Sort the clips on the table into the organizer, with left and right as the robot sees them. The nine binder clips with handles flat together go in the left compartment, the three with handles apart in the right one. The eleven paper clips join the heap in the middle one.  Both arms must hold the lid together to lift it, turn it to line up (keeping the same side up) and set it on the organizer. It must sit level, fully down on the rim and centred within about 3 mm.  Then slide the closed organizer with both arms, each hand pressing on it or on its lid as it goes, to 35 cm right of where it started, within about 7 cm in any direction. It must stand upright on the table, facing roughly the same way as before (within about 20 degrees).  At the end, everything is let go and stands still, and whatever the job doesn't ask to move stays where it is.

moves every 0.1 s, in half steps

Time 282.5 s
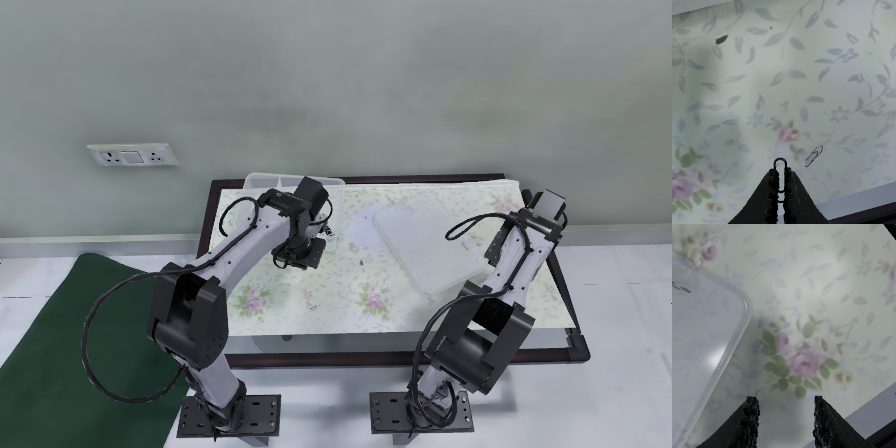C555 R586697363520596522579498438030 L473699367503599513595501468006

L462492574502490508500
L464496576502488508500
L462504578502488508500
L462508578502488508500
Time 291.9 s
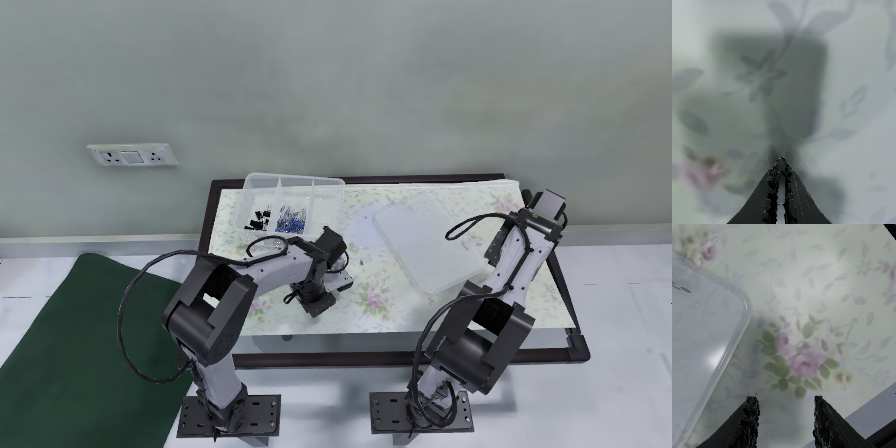C555 R586697363520596522579498438030 L478726352500600504558503418007

L494400496
L498406502
L498426498
L492454490
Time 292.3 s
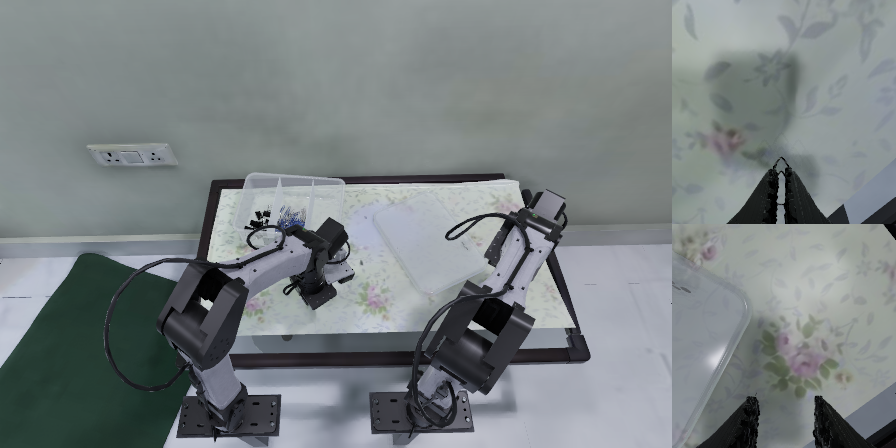C555 R586697363520596522579498438030 L478718353500600504558503418007

L492466490
L496466496
L498466498
L500468500
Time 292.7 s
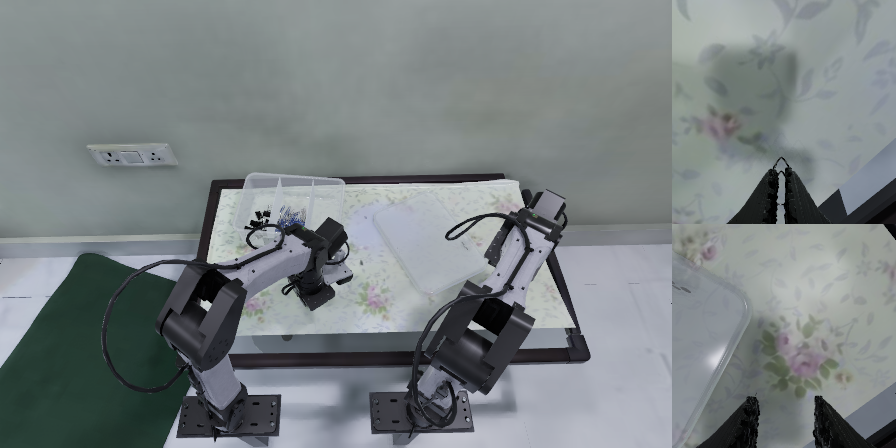C555 R586697363520596522579498438030 L477716351498600502557503418007

L500476502
L500488500
hold
hold
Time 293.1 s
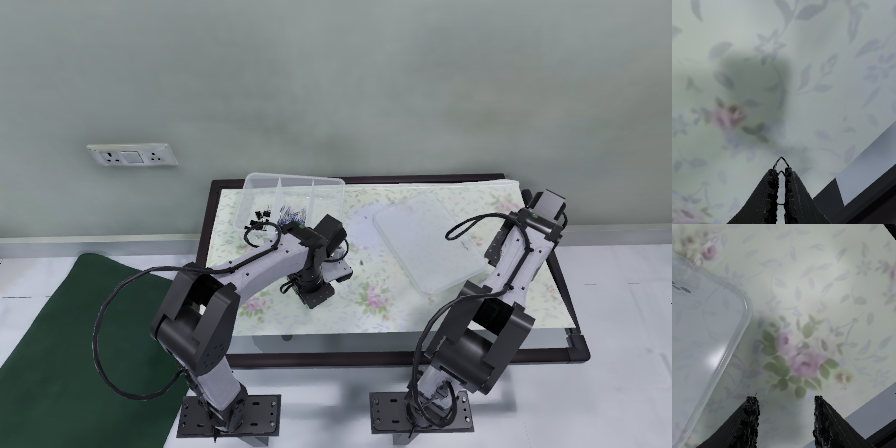C555 R586697363520596522579498438030 L477713351499600503558503418007

hold
hold
hold
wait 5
R492512510500512498500 L497488518502494498500
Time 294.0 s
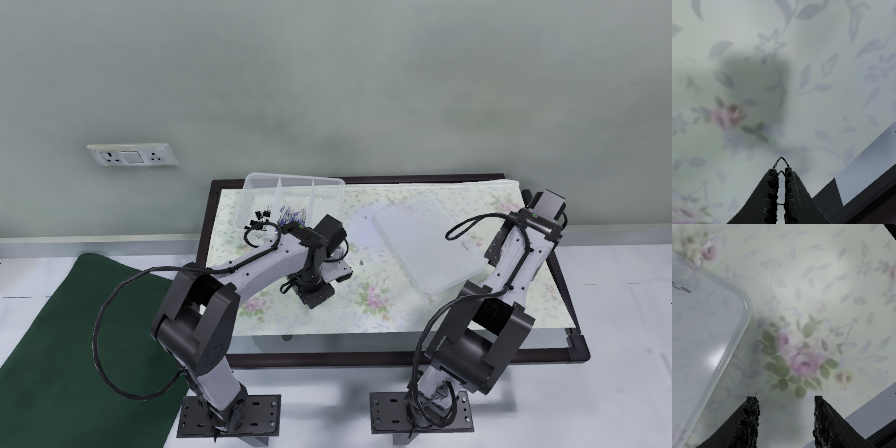C555 R586697363520596522579498438030 L477713351499600503558503419007

R481526517500524496500 L490474532504486498500
R473540527502538494500 L486460551506478498500
R473548531504546492500 L475458561506470500500
R483548531507554488500 L467464563504468502500
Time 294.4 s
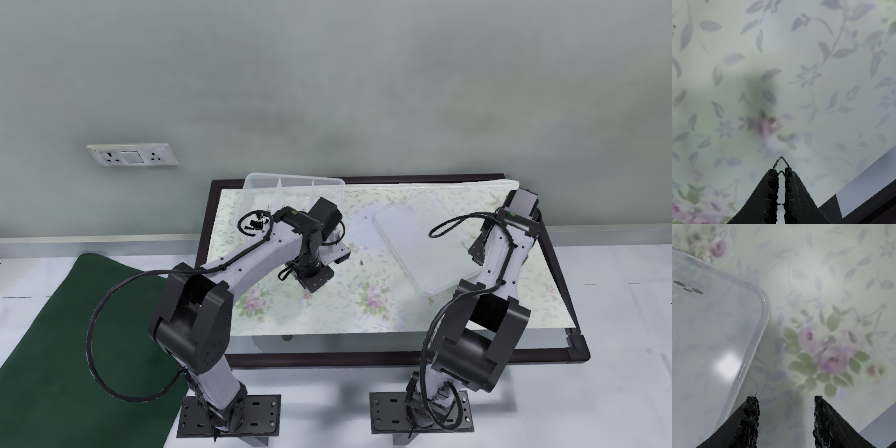C555 R580702366522596520572497431030 L477707358502600509564506424007

R488550531509558486500 L465474558500468504500
R490552532509558486500 L465482558498468504500
R493552530511558484500 L465484560498468502500
R503554520509548486500 L465486564498468502500
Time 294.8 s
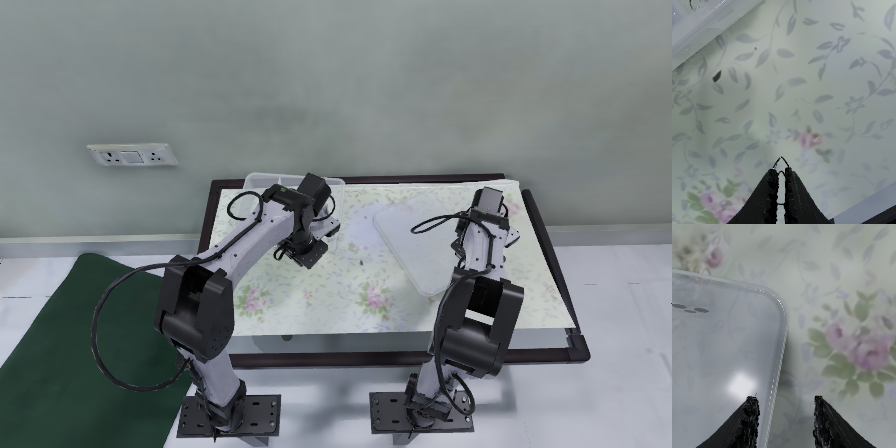C555 R575710372531594515553497415030 L473699370502599514577507437007

R510556510509538488500 L465488566498468502500
R516538503506526490500 L467494569498468500500
R516522503504516490500 L467500569500468500500
R512508507502510490500 L467506571500468500500
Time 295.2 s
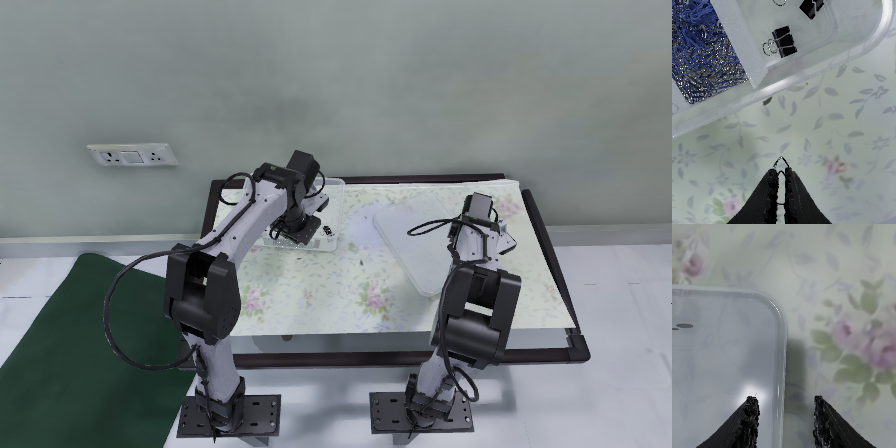C555 R576715372534593515543498410030 L469695382501598517586508450007

R510506502500506492500 L467510572500468498500
R506508500498504494500 L468518575500466498500
R506510498498504494500 L468528575500466496500
R504510498498504496500 L471540573500466496500
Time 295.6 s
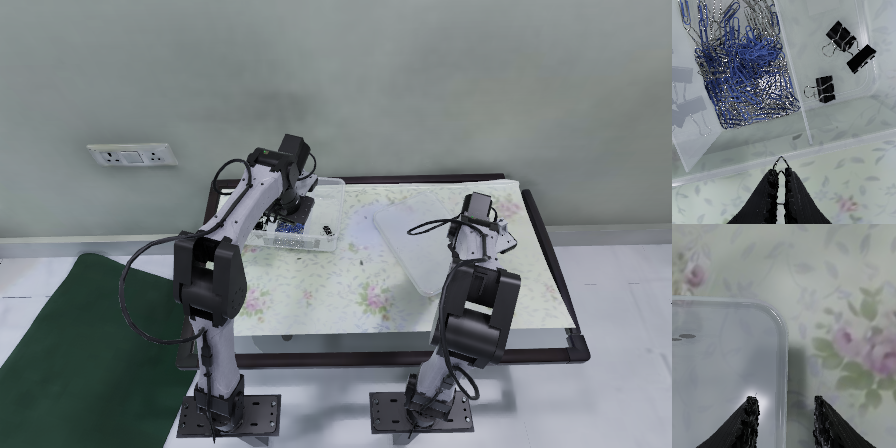C555 R576716373536592515541498409030 L466696393501598520593507465007

R502508496 L473550573500468496500
R502504498 L477562569502468494500
L483570569506468494500
L487578565508470492500
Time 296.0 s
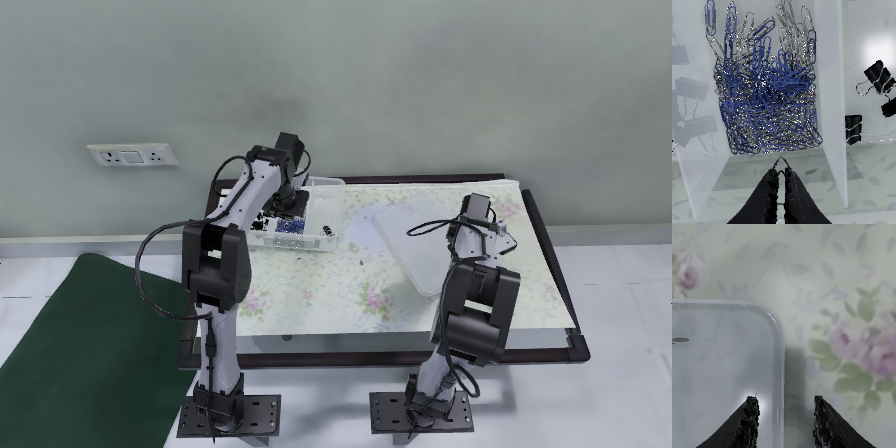C555 R577716373538592514540497409030 L463703401499598519598505479007

L491584562510474492500
L492582550508482496500
L490582538504488498500
L493576530502492500500
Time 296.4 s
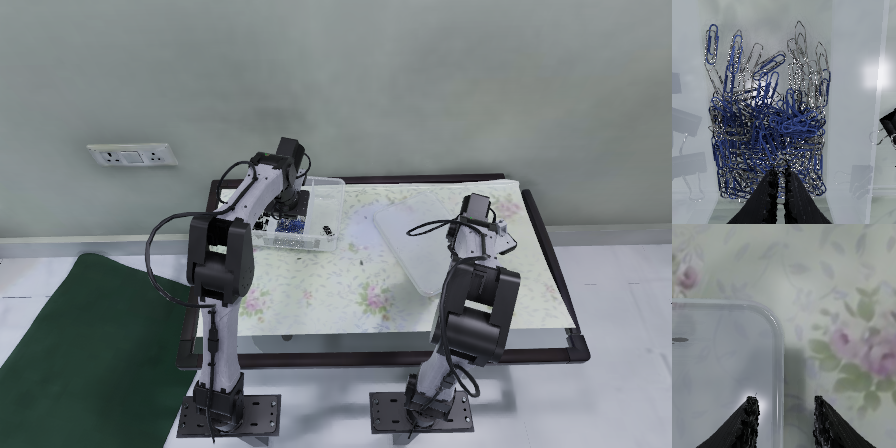C555 R577716373538592514540497409030 L463710406500597523599503487007

L491570524
L489558518500496500514
L487550513500496500507
L488540509
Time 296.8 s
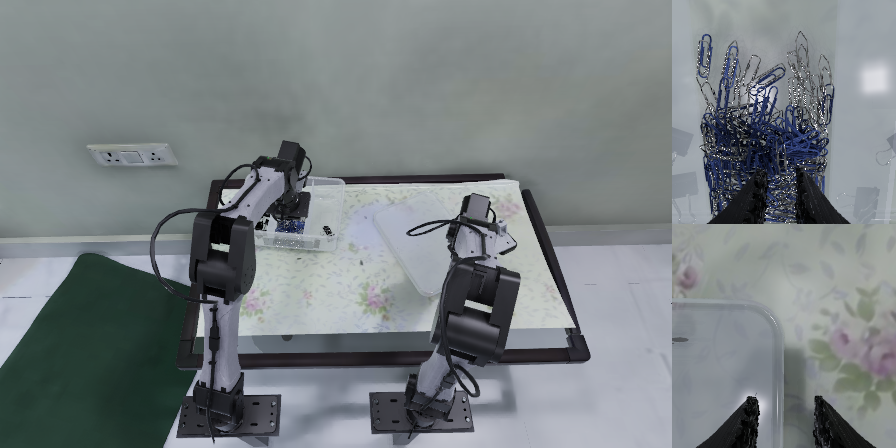C555 R577716373538592514540497409030 L463714408501597524599502488015

L488536507
L488512507
L490490508498500502500
L492464510500508498500
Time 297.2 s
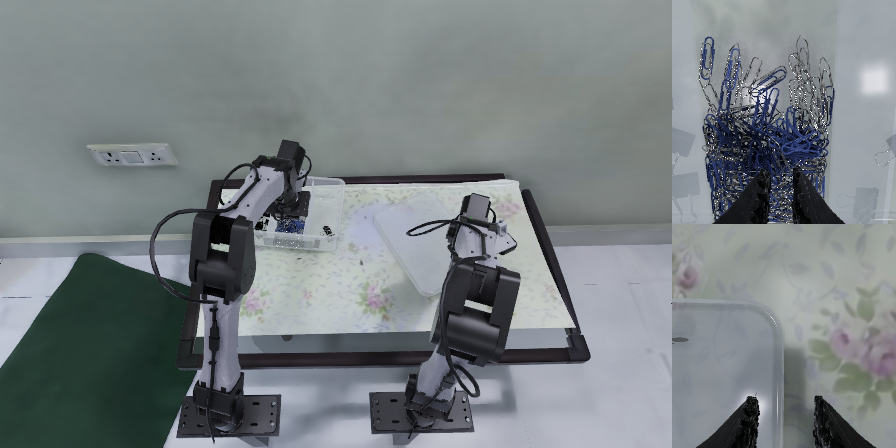C555 R577716373538592514540497409030 L463713408501597524599502488014

L493442512502518496500
L506436508502526494500
L518432507502534492500
L542442506504538490518
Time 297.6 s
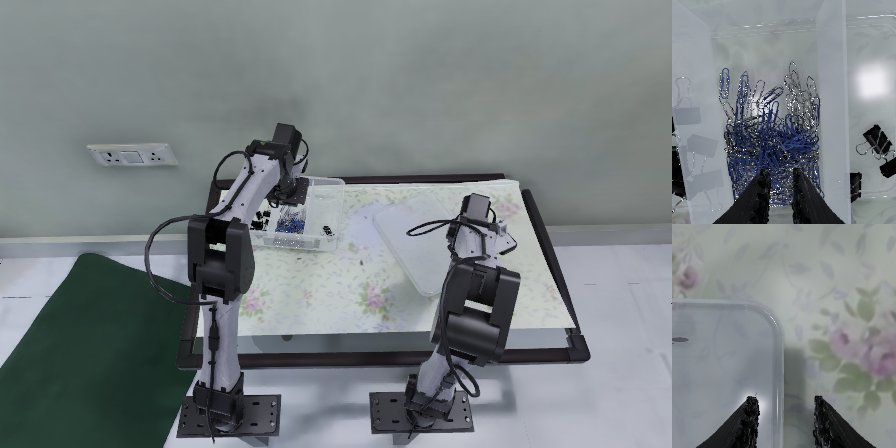C555 R577716373538592514540497409030 L464700412504596529598502479018

L562456507505542488518
L576480508503542488510
L592498508503544488500
L600520513502544490500
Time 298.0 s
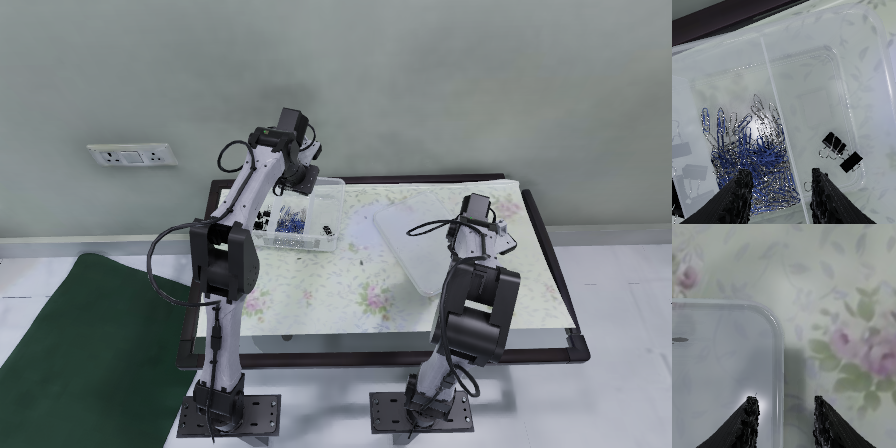C555 R577716373538592514540497409030 L473691414513593534593501463031

L598534513502544490500
L595536517506542490500
L595530523510540490500
L599524531517540489500
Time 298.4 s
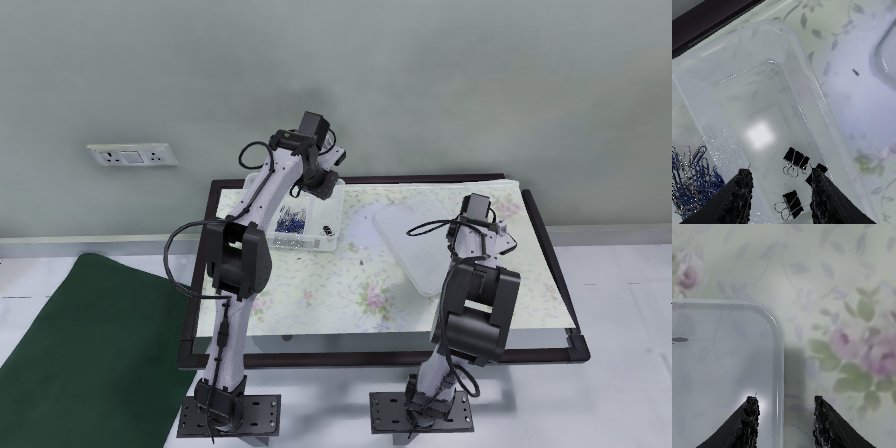C555 R577716373538592514540497409030 L483694414519593532586500449031

L604522539521540487500
L604526539521540485500
L604528541523540485500
L604528541525540485500
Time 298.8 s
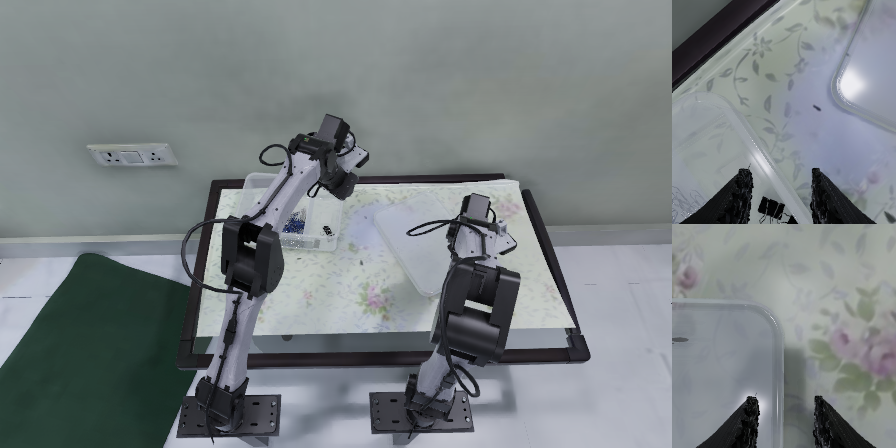C555 R577716373538592514540497409030 L496696416528590535576502435031

L604528541525540485500
L606526541527540485500
L606528541529540485500
L604534539529540487500
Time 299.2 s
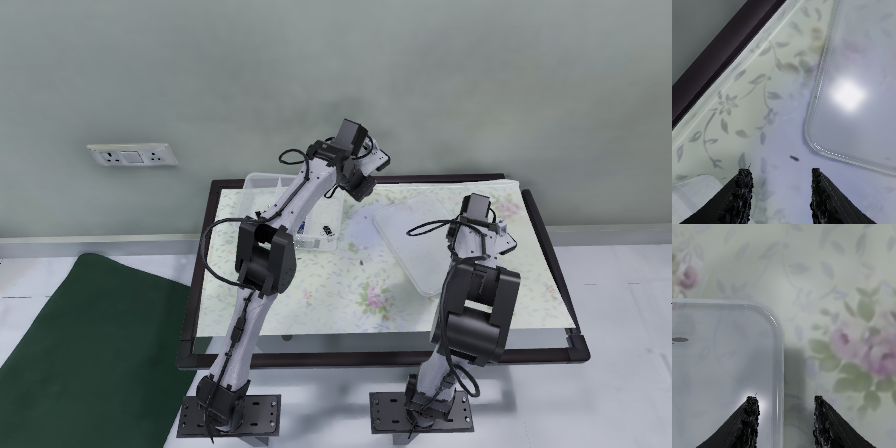C555 R577716373538592514540497409030 L511700420537585538563507423031

L600534537529538487500
L578526534523530487500
L565532529523528489500
L557534529523526489500
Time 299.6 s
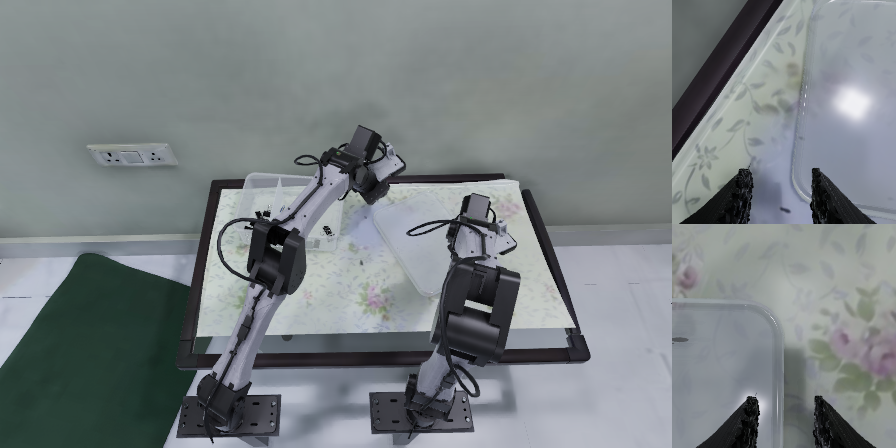C555 R577716373538592514540497409030 L519703423543580540554513417031

L553538527521524489500
L549548518516522491500
L539562512510520492500
L530564507506516494500
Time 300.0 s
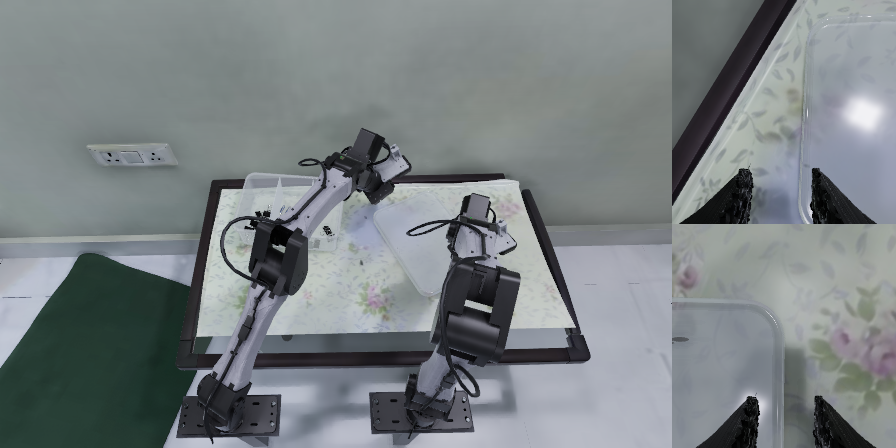C555 R577716373537592514540497409030 L523705425547577543549518415031

L524560509504514494500
L522556509504512492500
L522554509504512492500
L520556507504512494500
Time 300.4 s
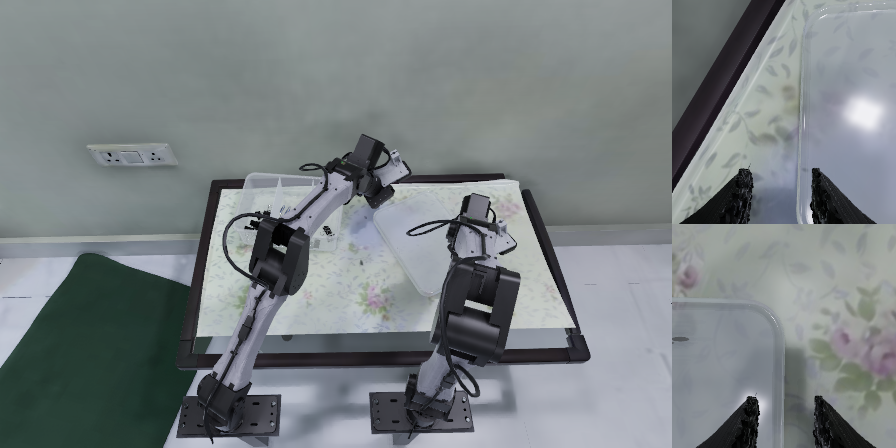C555 R577716373537592514540497409030 L524709425548576543548518414031

L520546509504512492500
L520540509504510492500
L518538507502510494500
L516538505502510494500
